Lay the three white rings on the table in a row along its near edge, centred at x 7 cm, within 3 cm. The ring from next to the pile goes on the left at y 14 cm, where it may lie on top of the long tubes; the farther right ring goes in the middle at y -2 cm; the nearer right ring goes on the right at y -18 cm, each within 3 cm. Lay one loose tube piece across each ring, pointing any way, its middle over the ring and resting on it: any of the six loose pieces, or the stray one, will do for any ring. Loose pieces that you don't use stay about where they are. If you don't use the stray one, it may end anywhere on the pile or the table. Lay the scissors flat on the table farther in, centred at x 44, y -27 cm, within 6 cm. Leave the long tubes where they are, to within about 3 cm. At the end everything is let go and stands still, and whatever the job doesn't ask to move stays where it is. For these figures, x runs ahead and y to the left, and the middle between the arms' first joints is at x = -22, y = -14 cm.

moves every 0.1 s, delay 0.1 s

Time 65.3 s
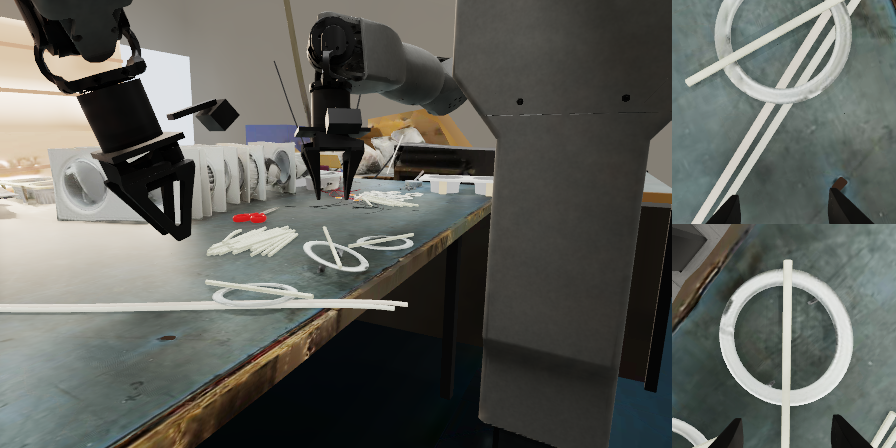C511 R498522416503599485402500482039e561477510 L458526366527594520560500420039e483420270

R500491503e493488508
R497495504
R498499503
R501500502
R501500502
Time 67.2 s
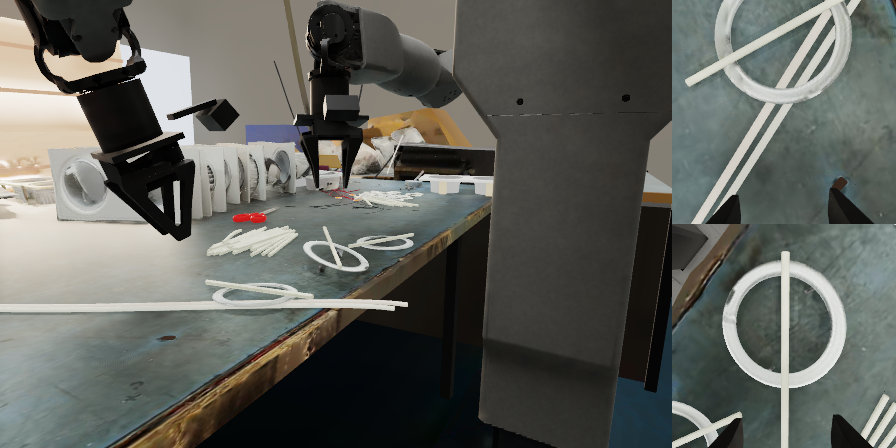C511 R498519417503599485401500483039e560474512 L458526366527594520560500420039e483420270

done
